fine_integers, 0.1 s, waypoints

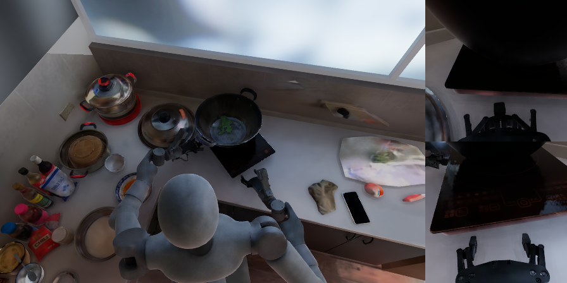R 368 -264 28, 88 29 -37, 31 -95 0, 70. L 588 -29 35, 43 -85 -32, -87 -48 13, 0. Camera -155 -46 1235, 53 -4 -85, -11 -99 -3
36843,-26401,2804,-24362,-3957,-16440,7040,58810,-2928,3453,18756,-9868,12340,0

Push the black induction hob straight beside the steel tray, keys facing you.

36837,-26427,2816,-24412,-3973,-16359,7040,59018,-3112,3144,18731,-10138,12378,0
